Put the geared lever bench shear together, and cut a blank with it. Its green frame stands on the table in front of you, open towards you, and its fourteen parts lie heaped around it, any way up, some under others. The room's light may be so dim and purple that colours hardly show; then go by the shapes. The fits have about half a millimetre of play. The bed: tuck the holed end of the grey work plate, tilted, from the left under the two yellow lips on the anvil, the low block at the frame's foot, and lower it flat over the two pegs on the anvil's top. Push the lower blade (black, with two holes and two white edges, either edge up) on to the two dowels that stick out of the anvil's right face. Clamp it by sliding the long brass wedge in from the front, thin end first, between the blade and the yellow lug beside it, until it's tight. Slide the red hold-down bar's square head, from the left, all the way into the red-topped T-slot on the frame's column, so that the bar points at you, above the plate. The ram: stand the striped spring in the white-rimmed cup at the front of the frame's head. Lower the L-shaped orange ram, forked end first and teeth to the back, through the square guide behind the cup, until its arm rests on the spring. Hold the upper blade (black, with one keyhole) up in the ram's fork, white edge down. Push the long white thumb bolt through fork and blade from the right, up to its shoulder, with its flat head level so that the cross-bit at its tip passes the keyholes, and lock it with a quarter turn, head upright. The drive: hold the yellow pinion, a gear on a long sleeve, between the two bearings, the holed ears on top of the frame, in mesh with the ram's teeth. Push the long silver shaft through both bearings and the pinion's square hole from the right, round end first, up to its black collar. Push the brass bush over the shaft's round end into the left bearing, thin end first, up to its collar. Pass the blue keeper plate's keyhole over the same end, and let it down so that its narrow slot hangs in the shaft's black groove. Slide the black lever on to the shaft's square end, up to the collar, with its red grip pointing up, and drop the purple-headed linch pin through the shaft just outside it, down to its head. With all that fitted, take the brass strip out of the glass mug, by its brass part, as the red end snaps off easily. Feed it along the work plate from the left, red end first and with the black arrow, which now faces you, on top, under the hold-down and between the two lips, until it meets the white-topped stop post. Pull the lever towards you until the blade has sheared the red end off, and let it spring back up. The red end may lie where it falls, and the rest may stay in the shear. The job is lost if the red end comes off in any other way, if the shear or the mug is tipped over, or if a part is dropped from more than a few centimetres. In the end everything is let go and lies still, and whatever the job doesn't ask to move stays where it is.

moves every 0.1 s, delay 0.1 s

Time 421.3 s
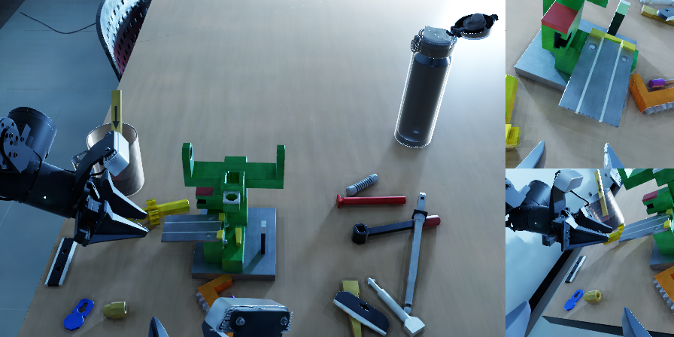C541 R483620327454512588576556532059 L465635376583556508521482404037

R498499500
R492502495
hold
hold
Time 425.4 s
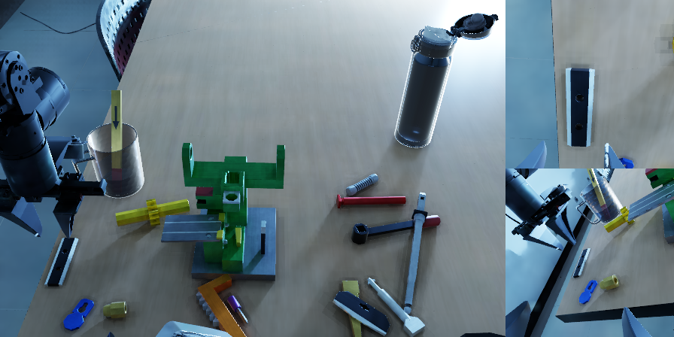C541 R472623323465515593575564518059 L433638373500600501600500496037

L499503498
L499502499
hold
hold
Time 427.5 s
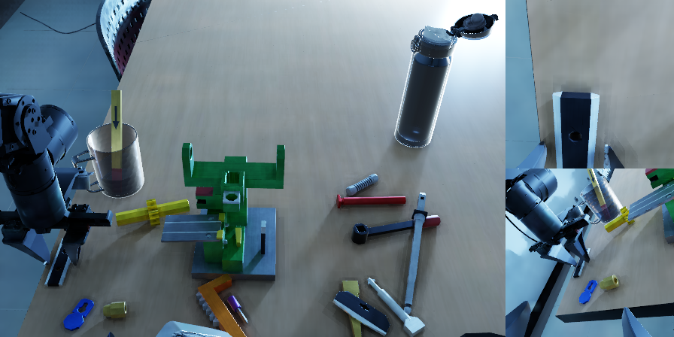C541 R472623323465515593575564518059 L433652371500600500600500497037

L499503501501499500463
L500503500500500500477
L499503500500500500478
L499503500500500500478
L500503500
L500503500
L500503500
L500503500
L500503500
L499503500
L499503500
L500503500
R500500500500500500461 L500490500
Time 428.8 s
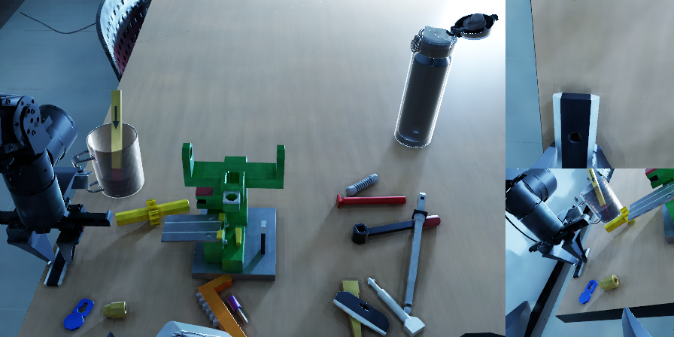C541 R472623323465515593575564518059 L432652372499600501600501497023

R500500500500500500461 L500478500
R500500500500500500474 L508469493501501495490
R500500500500500500493 L516466486503501490490
L514476488503501491490
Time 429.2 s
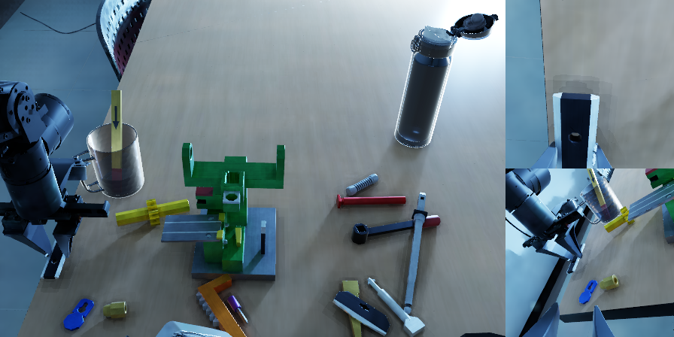C541 R472623323465515593575564518020 L434644370504600502600496497023

L519482486504501488490
L524485480505502485490
L522485485505502486490
L524483487506502485490
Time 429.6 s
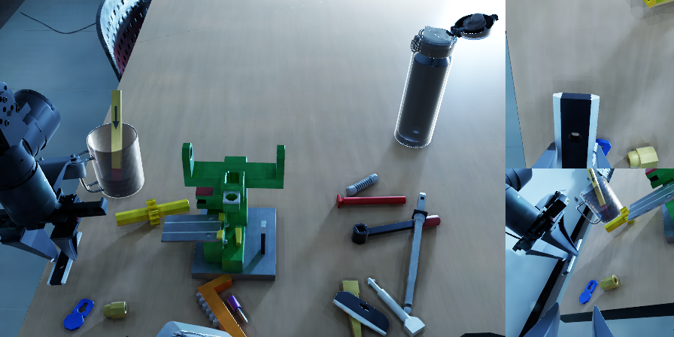C541 R472623323465515593575564518020 L441639363519598505598482495023

L526484483506501483490
L522484486505501486490
L524483487506502485490
L526483482507502483490
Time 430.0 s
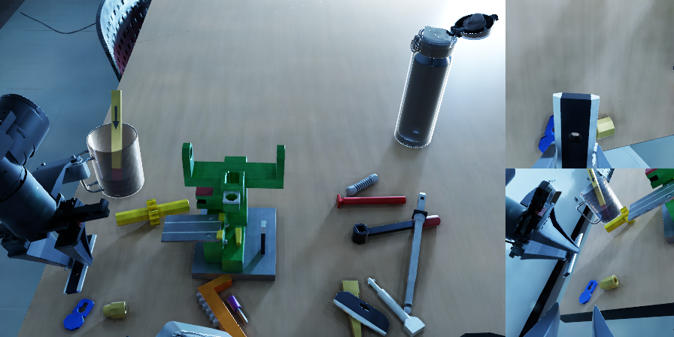C541 R472623323465515593575564518020 L448635357534593510594466493023

L523484485506502485490
L524482487506502484490
L525483483506501483490
L523483485505502485490
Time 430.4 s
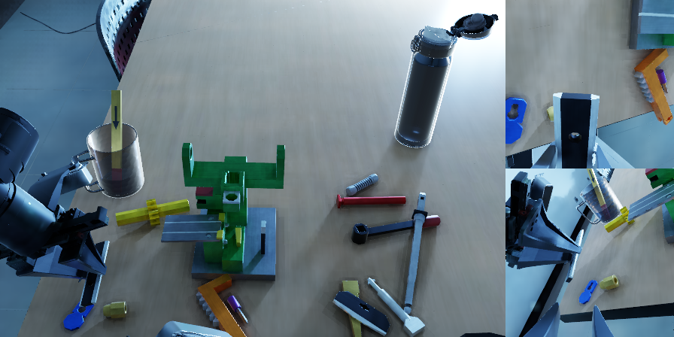C541 R472623323465515593575564518020 L456631349551585514586450490023

L521483489506502486490
L519486489505501487490
L519485488505502487490
L517486492504502489490
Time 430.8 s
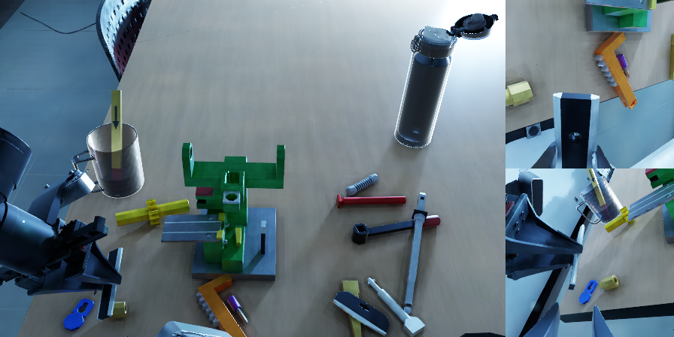C541 R472623323465515593575564518020 L462628344562576518578439487023

L512488495504501492490
L510490495503501493490
L509490496503501493490
L510490496503502493490
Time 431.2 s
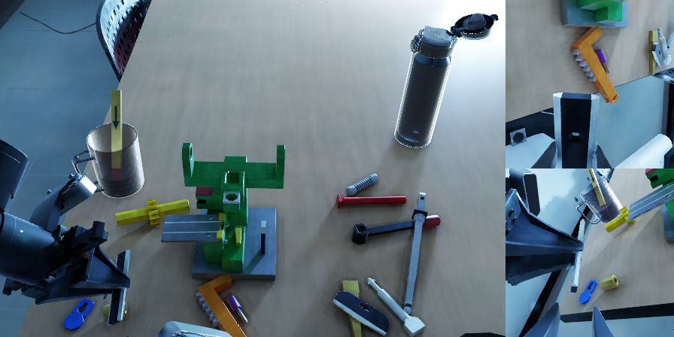C541 R472623323465515593575564518020 L465626342567571519574434486023

L510490496503502493490
L510490495503502494490
L509490495503502494490
L507491497502501495490
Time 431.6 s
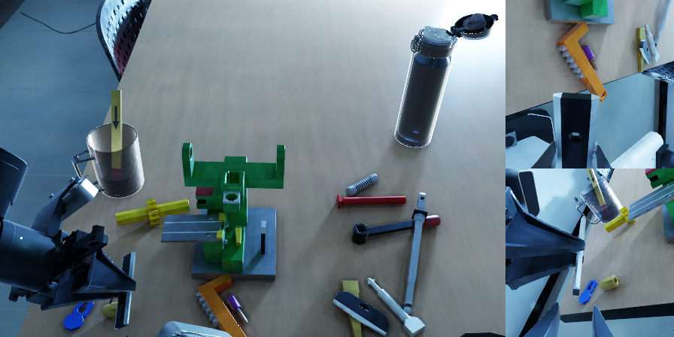C541 R472623323465515593575564518020 L467624340571568520570431484023

L505493500502501496490
L504494500502501497490
L504494500502502497490
L504493500502502497490
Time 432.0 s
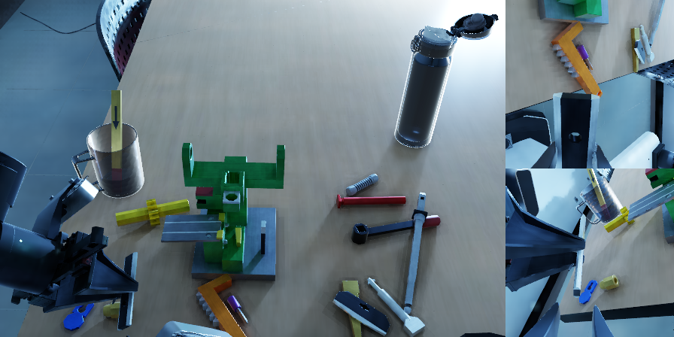C541 R472623323465515593575564518020 L467624339572567520570430484023

L504493500502502498490
L503495501
L502496501
L501498501
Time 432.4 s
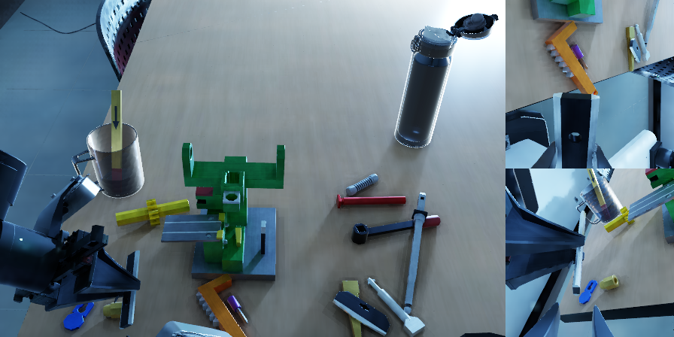C541 R472623323465515593575564518020 L468623339573565520568429482023

hold
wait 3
R496501507500500501500
R494501513
R492501514500499503500
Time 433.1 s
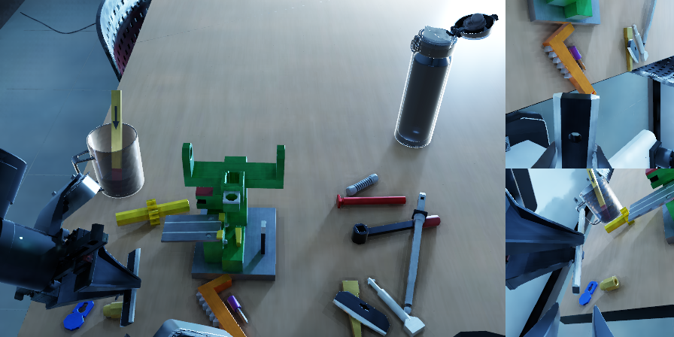C541 R471624326466515593575564517020 L468623340573565520568429482023

R492500511501499503500
R493500507501498502500
R495500506
R495499506
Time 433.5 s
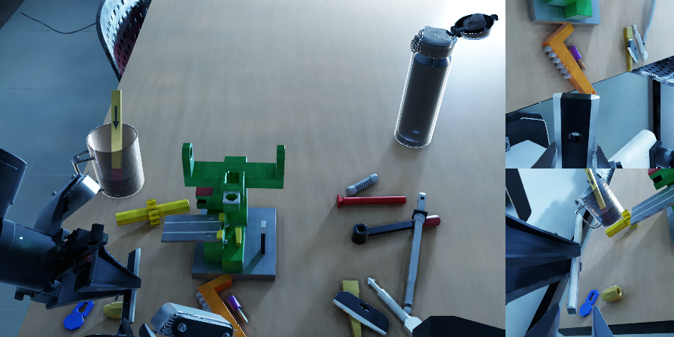C541 R470624329466513593573566517020 L468623340573565520568429482023

R494500506
R494500506
R495501506
R497501504500499500480
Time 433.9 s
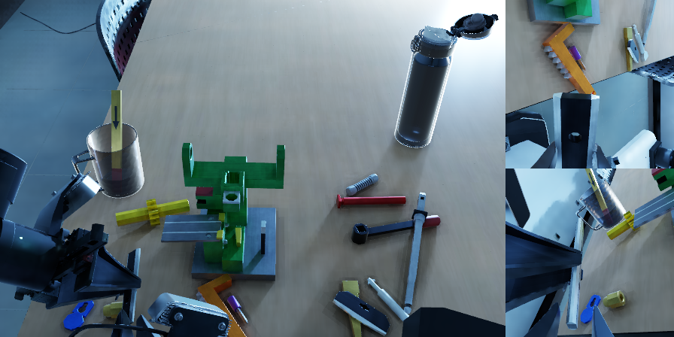C541 R468624332466513593573566518020 L468623340573565520568429482023

R497501501500499500480
R499501500500499499492
R500502500500500499495
R500502500500499499495
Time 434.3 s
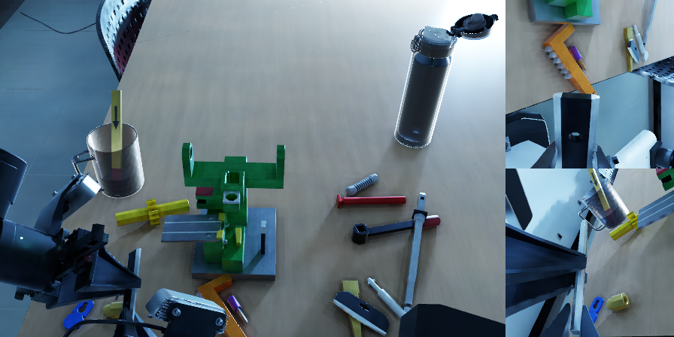C541 R467624333465513593572567518006 L468623340573565520568429481024

R500502500500500499495
R500502500
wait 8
L500500499499500499514
L500499499499500499512
L500499499500500499510
R499496499 L499501501
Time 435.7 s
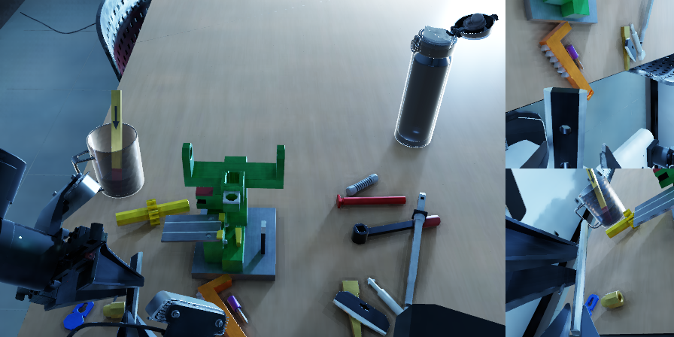C541 R468626333465514593574565518006 L469622339574564519567428482034

R499494499 L498502501
R499494499 L498502501
R499495499 L493498500
R499496500 L488493498
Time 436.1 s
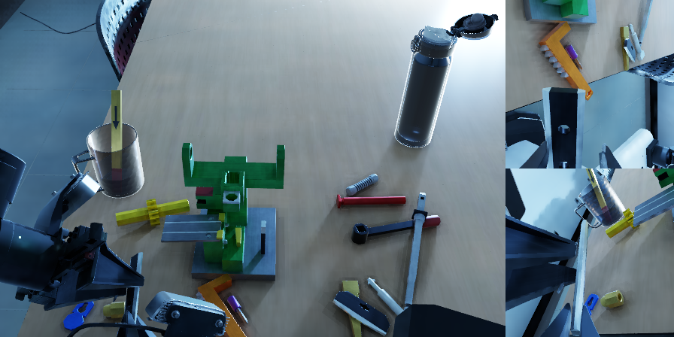C541 R468625333465514593573566518006 L468622339574564520567428482034

R499497500 L481485495
R500498500 L478479492500501501500
L484484494505502501500
L492491497510504500500
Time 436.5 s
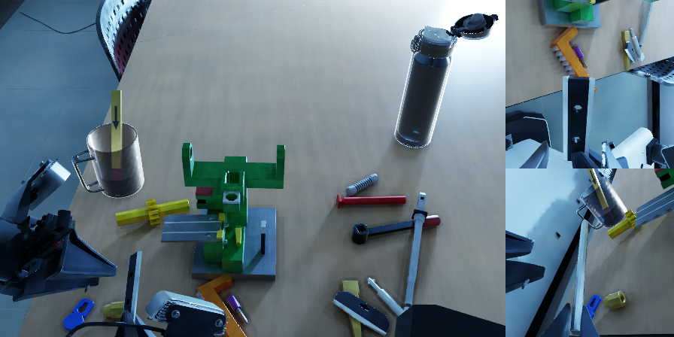C541 R468625333465513593573566518006 L461617339573565523568429482034

R505502489498500495495 L495494503516505500500
R510504479497501491495 L495493506520506500500
R517509476495503485495 L495491508522506500500
R523513479494505481495 L495491508522506499500
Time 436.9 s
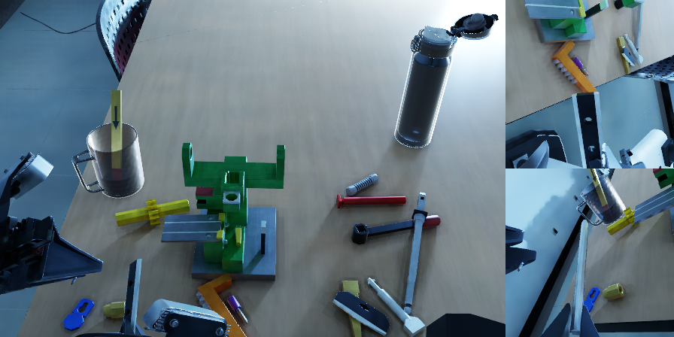C541 R470624326466518592578561517006 L458614340574559532567436463034

R527514489493506479495 L495491508522506499500
R528515497493505478495 L495491508523507500500
R528514509493505478495 L496490508523507500500
R528512516494506479495 L496490508523506500500
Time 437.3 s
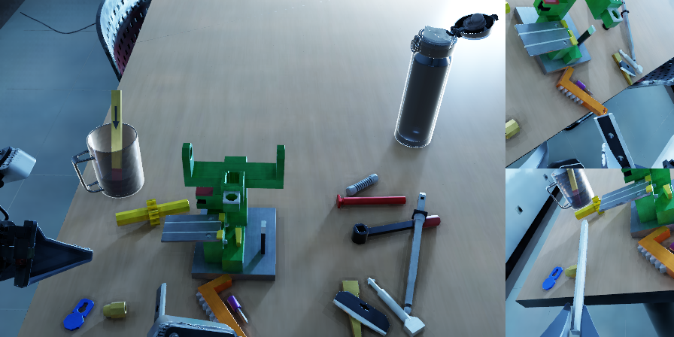C541 R479627324477533592591541508006 L456611343577549542564449443034

R526511525494505480495 L496490508522506500500
R524511531494504481495 L495491507521506500500
R517508524495502485495 L497493505516505500500
R515508525496502486495 L498493504515504500500
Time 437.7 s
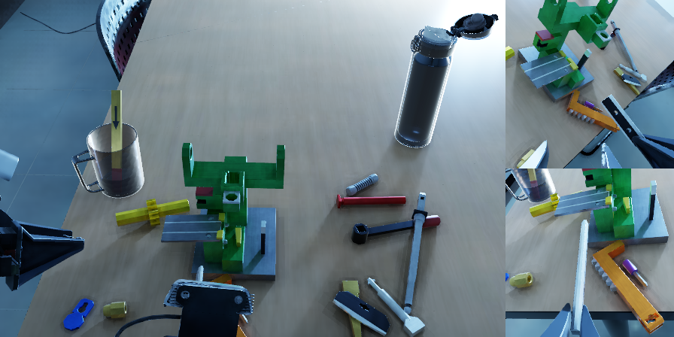C541 R487629334491542590597522499006 L454608346579538548560464429034

R515510529495501486495 L497493505516504500500
R516509531495502487495 L497493505515504500500
R514508530496501488495 L497492505517505500500
R510508527496501489495 L496493505518505500500
